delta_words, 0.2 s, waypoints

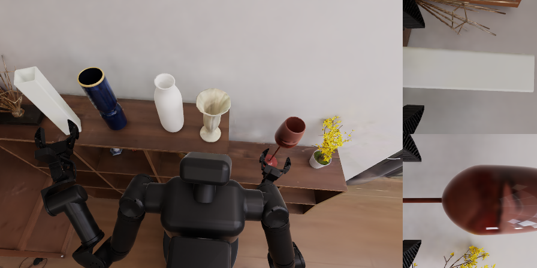R 438 1122 526, 45 -5 89, 89 1 -45, 105. L -604 800 510, -33 -17 93, 94 -4 33, 105. Camera 1358, 1 87 49, 100 -1 0

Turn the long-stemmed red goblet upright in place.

R left 16 down 3 near 28 ccw 1 L right 0 tipaway 0
